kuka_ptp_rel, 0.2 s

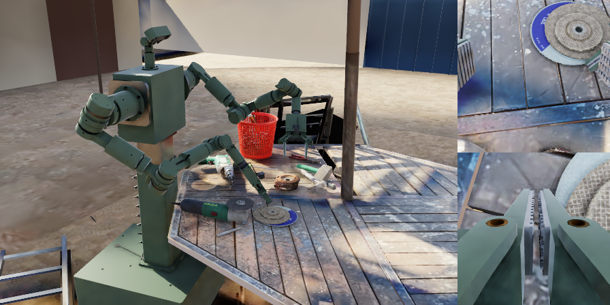R joints 147 -100 12 69 30 -68 -136, 533 16 30, 46 31 -83, 56 -83 0, 3. L joints -140 -93 107 -68 -51 87 49, 621 128 198, 17 -72 -67, -98 -22 0, 83. Camera 937 -1618 861, -32 88 -34, 94 34 0

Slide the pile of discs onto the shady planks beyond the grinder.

R: PTP_REL {A1 -0.94, A2 -1.57, A3 1.00, A4 -1.67, A5 -2.15, A6 -0.73, A7 0.94}
R: GRIP(3.4)
L: GRIP(85.2)
